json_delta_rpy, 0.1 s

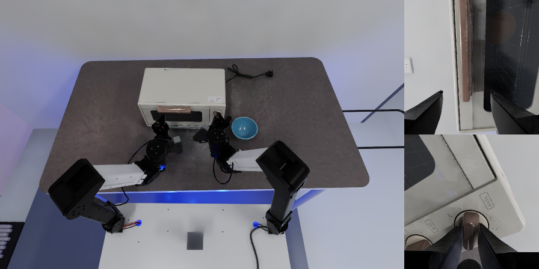R 407 -89 154, 99 -1 -13, 10 -52 85, 16. L 359 126 186, 100 -2 -4, -4 1 -100, 50. Camera -128 -34 917, 50 1 -86, 1 -100 -1

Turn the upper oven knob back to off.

{"right": {"rotation": {"roll": -7.9, "pitch": 0.3, "yaw": 0.9}, "grip": 0.00}}
